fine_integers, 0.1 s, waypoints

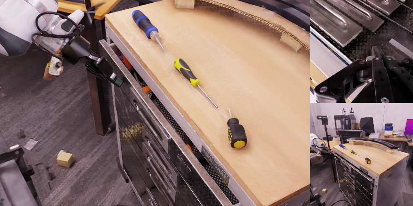R 508 214 -87, 53 -60 -60, 4 72 -69, 0. Camera 189 -477 539, 39 62 -68, 85 -53 0
50834,21424,-8692,-2250,24028,-9818,29

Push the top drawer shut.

54543,20666,-8123,-2307,23812,-10098,34
